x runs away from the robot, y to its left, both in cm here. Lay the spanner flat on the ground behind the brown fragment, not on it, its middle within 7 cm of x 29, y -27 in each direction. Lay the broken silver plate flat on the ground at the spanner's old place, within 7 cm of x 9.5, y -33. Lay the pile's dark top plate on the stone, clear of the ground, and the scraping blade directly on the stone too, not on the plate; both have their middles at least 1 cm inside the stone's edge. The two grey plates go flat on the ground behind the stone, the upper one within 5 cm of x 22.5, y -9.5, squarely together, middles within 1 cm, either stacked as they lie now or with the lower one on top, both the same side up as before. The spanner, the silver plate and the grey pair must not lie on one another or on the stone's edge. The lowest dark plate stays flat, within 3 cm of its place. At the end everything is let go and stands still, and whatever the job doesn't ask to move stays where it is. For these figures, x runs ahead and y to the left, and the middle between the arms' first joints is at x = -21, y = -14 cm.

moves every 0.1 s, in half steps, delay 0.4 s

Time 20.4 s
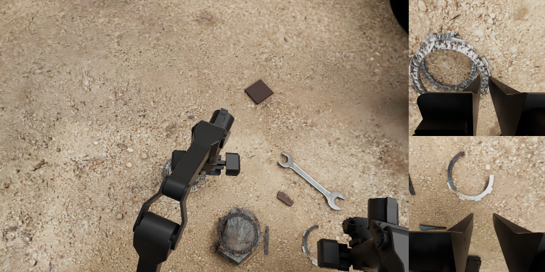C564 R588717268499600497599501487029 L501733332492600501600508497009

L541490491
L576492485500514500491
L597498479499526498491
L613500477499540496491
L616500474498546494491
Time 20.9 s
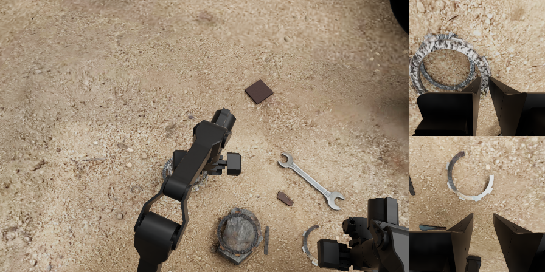C564 R588717268499600497599501487029 L507732331492600501600508496009

L615500475501544494491
L612502475501540494491
L593514480500526497491
L572524485499512498491
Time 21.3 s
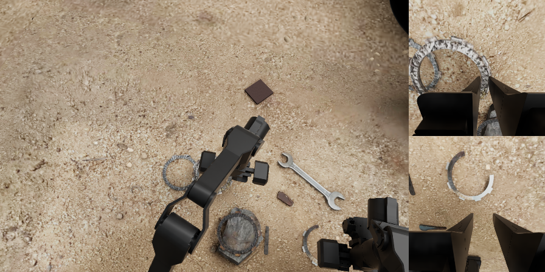C564 R588717268499600497599501487029 L526732327494600502596506473009

L540532492
L516532498
L501522502
L500514500
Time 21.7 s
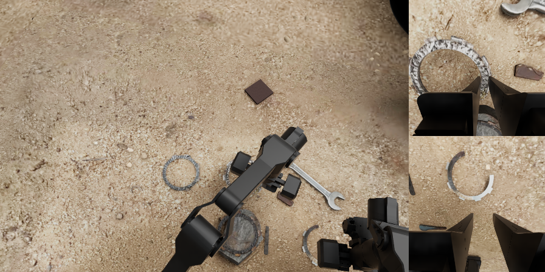C564 R588717268499600497599501487029 L546735322497600503589504454009

L500506500500500500519
L500504500500500500519
L500500500500500500517
hold
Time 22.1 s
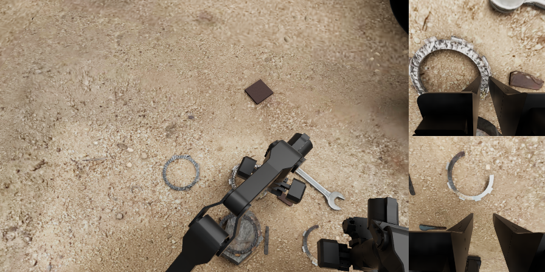C564 R588717268499600497599501487029 L547740322497600502589503455010

hold
hold
hold
hold
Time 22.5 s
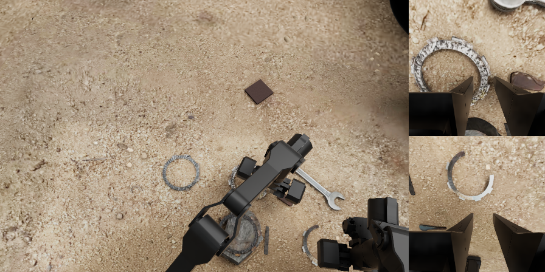C564 R588717268499600497599501487029 L547740322497600502589503455027

hold
R479504506 L500476500
R459508509 L500452500
R428516515 L473428501
R407520520500500503500 L446416501
R393524524501500504495 L408436505
R388524525501502504495 L386458502
